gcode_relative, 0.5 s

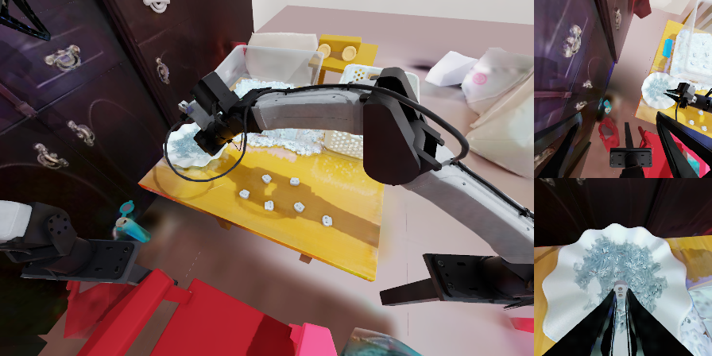R 323 216 29, 33 66 -68, 90 -43 2, 15. L 280 445 318, 50 2 -87, 0 -100 -2, 98. Camera -83 0 424, 59 6 -81, 5 -100 -3

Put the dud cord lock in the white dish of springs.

T1 G91 G1 X0.0 Y0.4 Z-0.4 A-0.3 B0.3 C0.0 S9.8
